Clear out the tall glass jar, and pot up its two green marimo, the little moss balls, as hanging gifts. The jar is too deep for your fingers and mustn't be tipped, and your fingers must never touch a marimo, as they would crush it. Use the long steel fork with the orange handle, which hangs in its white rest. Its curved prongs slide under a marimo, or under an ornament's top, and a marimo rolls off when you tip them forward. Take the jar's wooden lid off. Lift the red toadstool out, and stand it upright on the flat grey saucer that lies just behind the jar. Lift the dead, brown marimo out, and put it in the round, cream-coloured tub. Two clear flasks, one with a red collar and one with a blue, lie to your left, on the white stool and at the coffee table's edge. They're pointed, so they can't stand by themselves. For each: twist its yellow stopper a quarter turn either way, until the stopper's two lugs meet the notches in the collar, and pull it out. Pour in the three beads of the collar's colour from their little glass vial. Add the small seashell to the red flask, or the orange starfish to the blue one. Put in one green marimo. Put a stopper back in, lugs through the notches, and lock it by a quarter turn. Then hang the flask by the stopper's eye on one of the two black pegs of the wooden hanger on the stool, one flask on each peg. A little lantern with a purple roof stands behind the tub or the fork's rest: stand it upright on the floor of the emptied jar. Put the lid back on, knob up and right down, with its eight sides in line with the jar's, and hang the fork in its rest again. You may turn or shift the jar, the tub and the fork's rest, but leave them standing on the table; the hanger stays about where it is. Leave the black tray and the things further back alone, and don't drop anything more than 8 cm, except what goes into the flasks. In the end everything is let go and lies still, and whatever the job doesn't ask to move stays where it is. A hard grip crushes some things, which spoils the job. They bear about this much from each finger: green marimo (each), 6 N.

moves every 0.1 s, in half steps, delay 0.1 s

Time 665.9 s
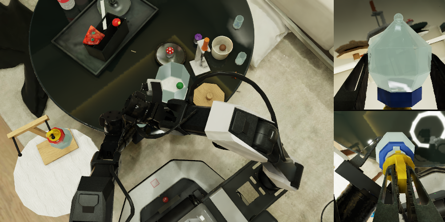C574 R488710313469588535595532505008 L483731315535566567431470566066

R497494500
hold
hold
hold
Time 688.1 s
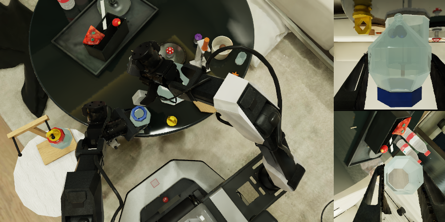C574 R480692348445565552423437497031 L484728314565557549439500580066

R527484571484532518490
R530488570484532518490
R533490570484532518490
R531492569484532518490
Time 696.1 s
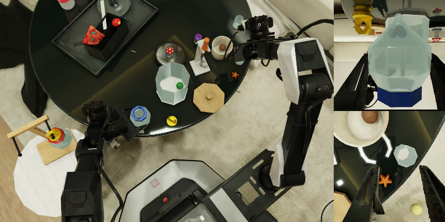C574 R575728374493591542598499519043 L484728314565557549439500580066

R491526466487496498500
R489530462484496498500
R491520476490498500500
R492520484493498500500
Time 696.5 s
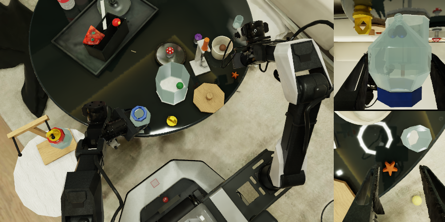C574 R574732368493594535598500521043 L484728314565557549439500580066

R492522487493498500500
R491524486491498498500
R492522487493498500500
R493518490
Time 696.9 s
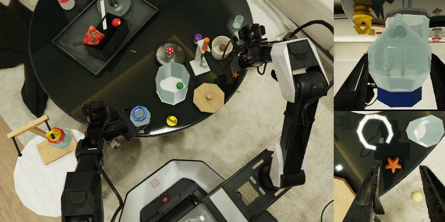C574 R573735366493595531598500522043 L484728314565557549439500580066

R494516491496500499500
R493516490494500498500
R493516490493498500500
R495510494
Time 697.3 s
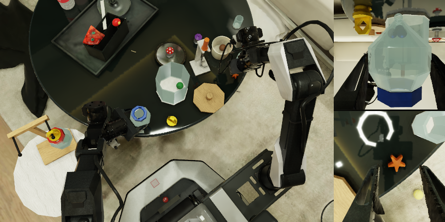C574 R572738365494596528598500522043 L484728314565557549439500580066

R498504499
hold
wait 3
R500526503
R504554505500498500500
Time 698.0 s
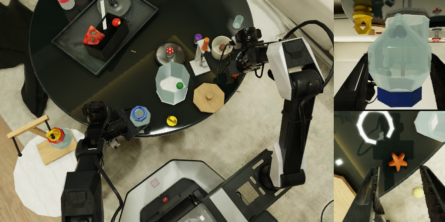C574 R572739364494596526597500523043 L484728314565557549439500580066

R504558498
R504546491
R504526495
R502512497
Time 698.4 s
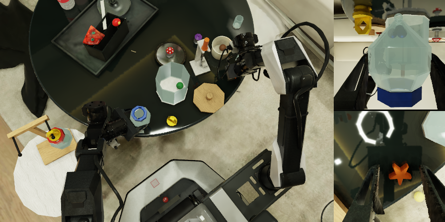C574 R572748364494596526597500524043 L484728314565557549439500580066

R502506497500500500467
R502504497500500500467
R501502498500500500479
R502502497500500500493
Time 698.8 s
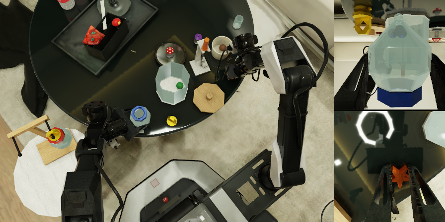C574 R572749365493596526597500524017 L484728314565557549439500580066

R502502497500500500493
R502502497500500500493
R495456494500498500490
R489412492502494501490
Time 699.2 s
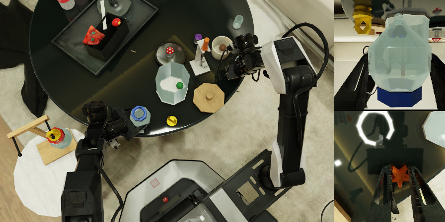C574 R572748364493596526597500524017 L484728314565557549439500580066

R468400493510482507490
R449412494518474513490
R443436479516470512490
R443450469513470510490
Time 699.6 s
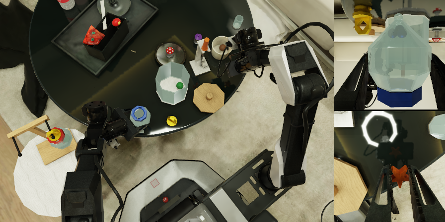C574 R566734361485595528593504536017 L484728314565557549439500580066

R440452470512470511490
R437452470513470512490
R437454470514472511490
R437456467514472511490
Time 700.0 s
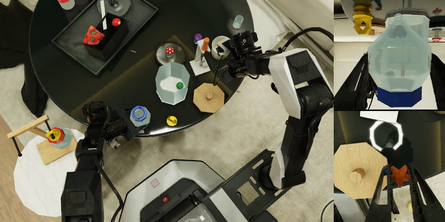C574 R556726355473591530584507554017 L484728314565557549439500580066

R436456469512470511490
R437458467512472511490
R434462468512474511490
R434464465512474511490
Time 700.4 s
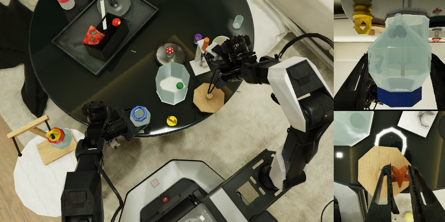C574 R544719349461587530572508569017 L484728314565557549439500580066

R434466465510474510490
R434466465510474510490
R432468464511474508490
R432470464511476508490
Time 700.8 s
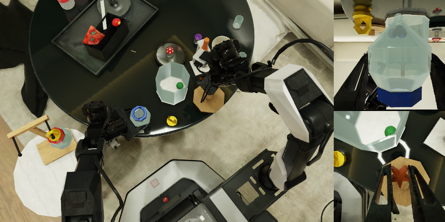C574 R534714343452583528560508579017 L484728314565557549439500580066

R431472463510478510490
R431474463510478510490
R431476463508480509490
R430478460507480508490
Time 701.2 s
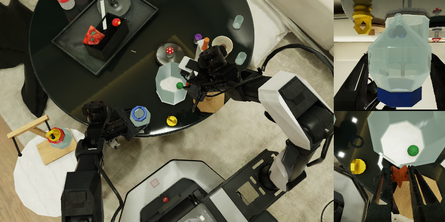C574 R520710335443578525546505589017 L484728314565557549439500580066

R428480463507482508490
R428482463507482508490
R428486463507484508490
R429488461507486508490
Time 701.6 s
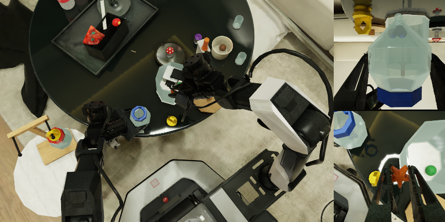C574 R507707328437575520535504594017 L484728314565557549439500580066

R429492461505486506490
R427494460504488505490
R452496477503494502490
R458498479503494502490
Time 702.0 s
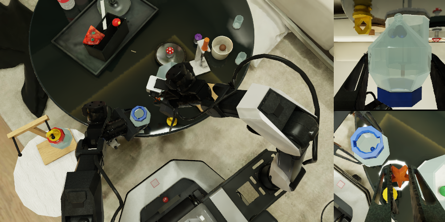C574 R496706321433572518528502596017 L484728314565557549439500580066

R457500480503494502490
R452500477502494504490
R469500484
R477500488
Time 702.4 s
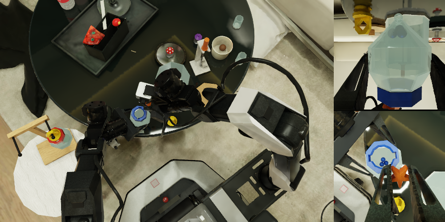C574 R488706317432571516524501597017 L484728314565557549439500580066

R476500489503498502490
R474502488
R478502489
R482500491
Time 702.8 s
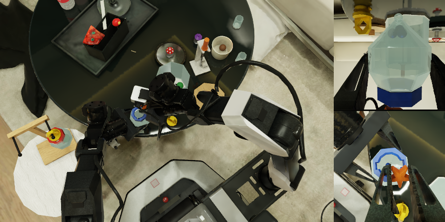C574 R485707315431571516523500597017 L484728314565557549439500580066

R482498491
R482498491500498503490
R482500491
R486498495
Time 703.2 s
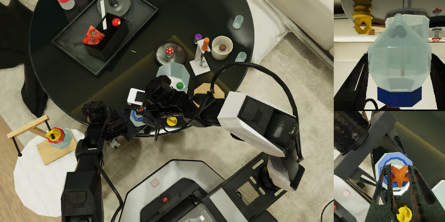C574 R482708314431571516522500597017 L484728314565557549439500580066

R491496496
R494494498
R496494499
R496494499
R496494499
R496496499
R497498500
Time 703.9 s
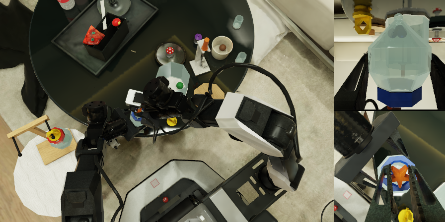C574 R481708313431570515522501598017 L484728314565557549439500580066

hold
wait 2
R499506502
R498512503
R499516502
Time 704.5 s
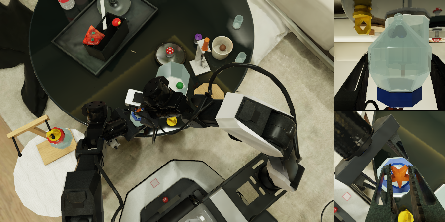C574 R481708313430570516522500598017 L484728314565557549439500580066

R502518501
R502520501
R503520500
R503522500
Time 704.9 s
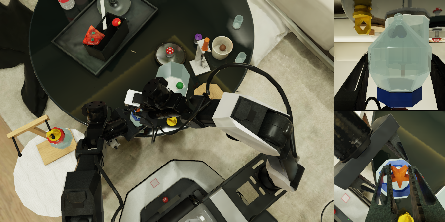C574 R480709314430569516522500598017 L484728314565557549439500580066

R504516501500498497520
R504510501500498497520
R504506501500500500515
R503504500
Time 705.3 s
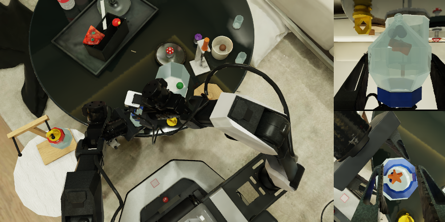C574 R480712314430570516522500598034 L484728314565557549439500580066

R504504498
R504504498
R503502500
hold
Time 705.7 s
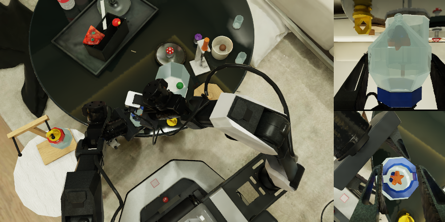C574 R480712314430570516522500598035 L484728314565557549439500580066

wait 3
R510470507502506501510
R519440514503514502510
R530442530508526509506
R537462541512534514500
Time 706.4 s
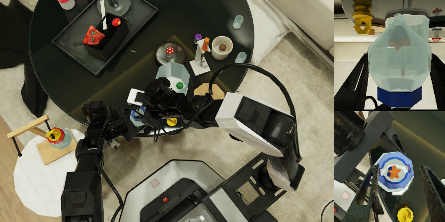C574 R483707315431569521528499596044 L484728314565557549439500580066

R551490541510536510500
R555500539507536508500
R556496542508536509500
R556492545510534510500
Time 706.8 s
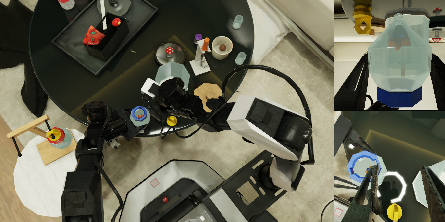C574 R492705324434562542551496586045 L484728314565557549439500580066

R558494546510534510500
R558496546507532510500
R556496545507530510500
R559496547507530508500
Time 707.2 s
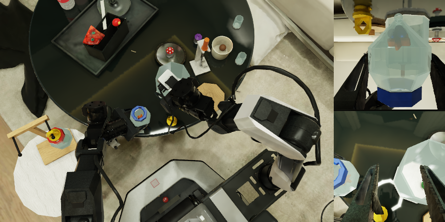C574 R502704333441555560569496572045 L484728314565557549439500580066

R558496546507528508500
R558494546507528508500
R558496546505524506500
R558496546506522505500
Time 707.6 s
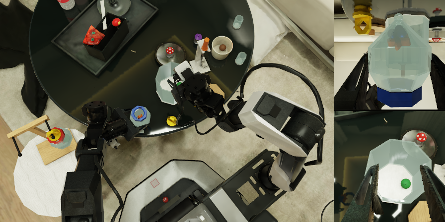C574 R513703342451549572582497558045 L484728314565557549439500580066

R559496547506522505500
R561496546504520505500
R559498547504518505500
R559496547504518505500
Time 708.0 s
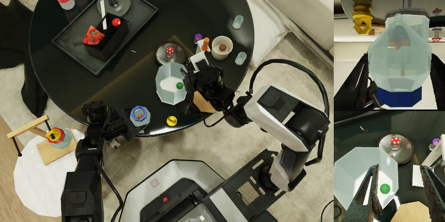C574 R524702351460545580589498546045 L484728314565557549439500580066

R555498544503514502500
R547500538502510501500
R537500531502508501500
R522500517
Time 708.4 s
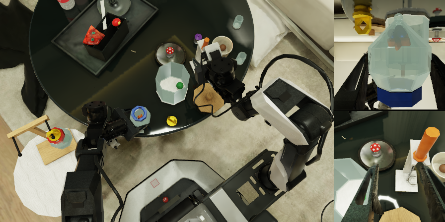C574 R533701358465543583592500539045 L484728314565557549439500580066

R518502513
R518502513
R518500516500504500500
R515500514
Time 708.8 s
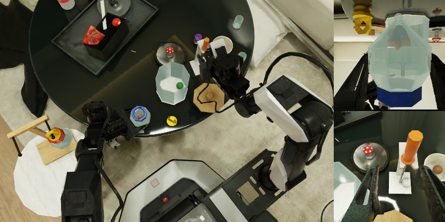C574 R538701361466542584593500537045 L484728314565557549439500580066

R512498511
R513498512502502501500
R512498514
R512500511
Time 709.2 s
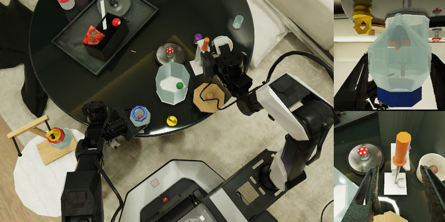C574 R540701363468542585593500536045 L484728314565557549439500580066

R505498506
R502496504
R498496503
R498496503
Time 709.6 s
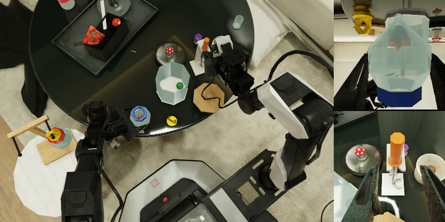C574 R541701364468542585594501535045 L484728314565557549439500580066

R498496503
R499498502
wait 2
R491512526500502500492
R480524550500502500492
R480530550500502500495
